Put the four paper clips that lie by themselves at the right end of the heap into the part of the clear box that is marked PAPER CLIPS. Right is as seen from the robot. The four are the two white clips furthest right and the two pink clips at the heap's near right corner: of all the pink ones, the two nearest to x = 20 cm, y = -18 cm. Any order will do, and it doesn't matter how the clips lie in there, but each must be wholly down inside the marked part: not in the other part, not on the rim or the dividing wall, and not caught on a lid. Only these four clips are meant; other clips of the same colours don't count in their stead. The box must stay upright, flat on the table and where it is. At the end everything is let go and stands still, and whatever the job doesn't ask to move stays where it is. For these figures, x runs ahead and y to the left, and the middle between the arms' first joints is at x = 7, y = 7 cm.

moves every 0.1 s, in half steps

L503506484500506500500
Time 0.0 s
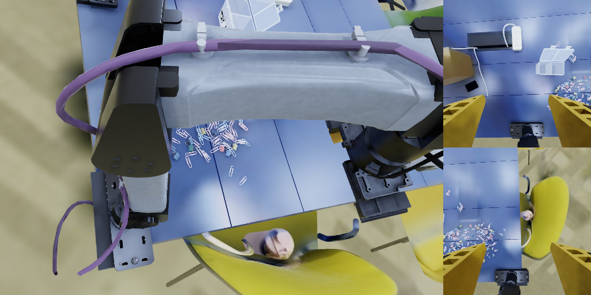C557 R586583290544589511522501402093 L546581462547588511520502402093

L505514468500512498500
L510526444500520498492
L514524426502526494492
L512510438502522488500
L514506440502520486490
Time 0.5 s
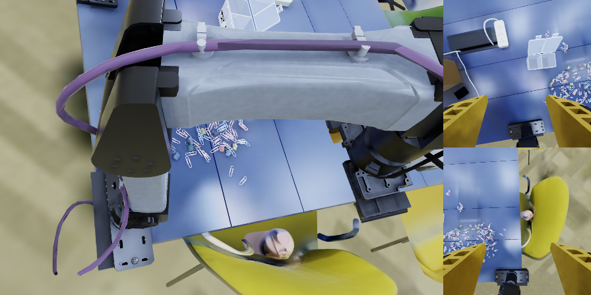C557 R586583290544589511522501402093 L547588450545589503505501400084

L516510435502520486491
L519518421502526486495
L516510441500518488500
L516508445500516486490
L520508439500518486491
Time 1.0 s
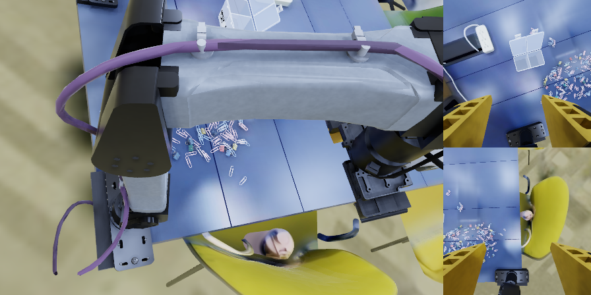C557 R586583290544589511522501402093 L549594437547588496488501401070

L519518421498524486495
L518508441498518488500
L518508443498518486490
L520508435498520486490
L519520419496526488495
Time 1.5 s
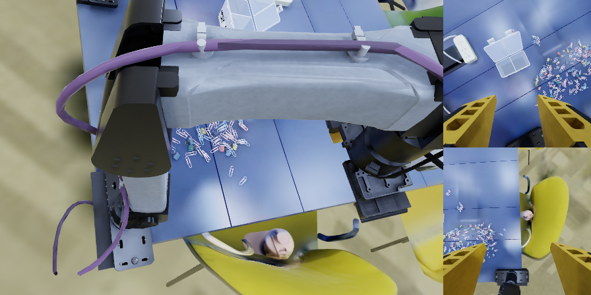C557 R586583290544589511522501402093 L551600423546588486470501405058

L518510439496518488500
L522512441496516488490
L526518433496520488490
L525528417496526490495
L524524435496520494500
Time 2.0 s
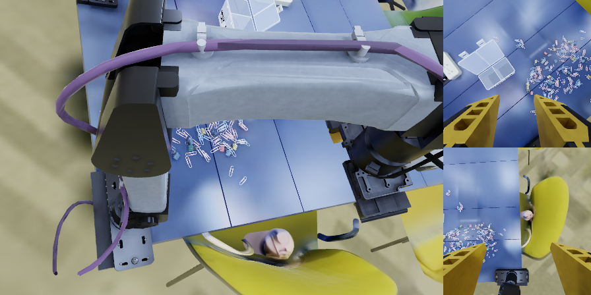C557 R586583290544589511522501402093 L553605410546586478455501411049

L526522435496520492472
L526522429496522492472
L523528413494530492486
L520524431494524494500
L520522429494526492500
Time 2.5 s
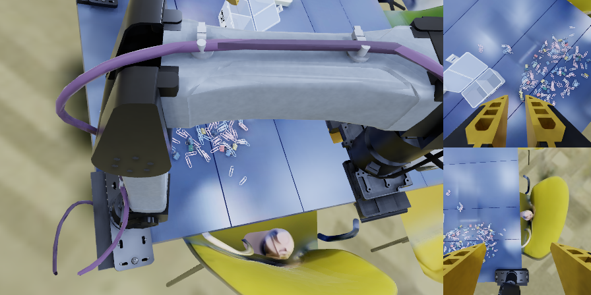C557 R586583290544589511522501402093 L556611398544585472445502417021

L519522419492530492500
L519528403492536492500
L515524421492530494500
L513522422492530494500
L515522415490532494500
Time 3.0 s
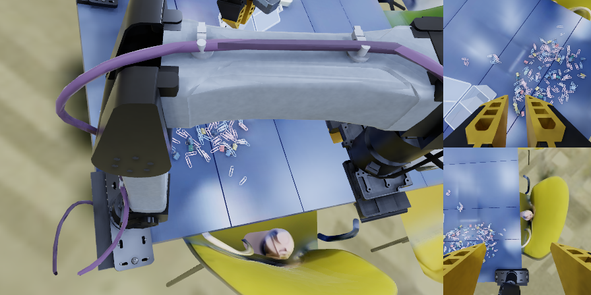C557 R586583290544589511522501402093 L559617386541584465433502426021

L515528401490538494500
L513518418490532494500
L517508415488532492500
L521500407486534490500
L525506393486538490500
